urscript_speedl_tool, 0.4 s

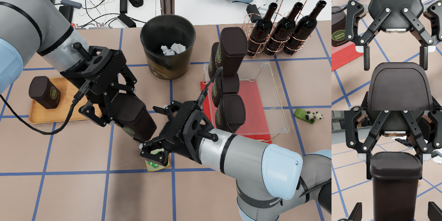R -69 483 190, -79 43 44, 49 0 87, 88. L -106 463 211, 43 87 -25, -49 -1 -87, 71. Camera 804, -3 91 42, 100 4 0

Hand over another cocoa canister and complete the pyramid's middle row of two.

speedl(in_tool([0.000, 0.000, 0.000, 0.00, 0.00, 0.00]), a=5) # right
rq_move(0) # right
speedl(in_tool([0.049, 0.000, 0.005, 0.00, 0.00, 0.00]), a=5) # left
rq_move(163) # left
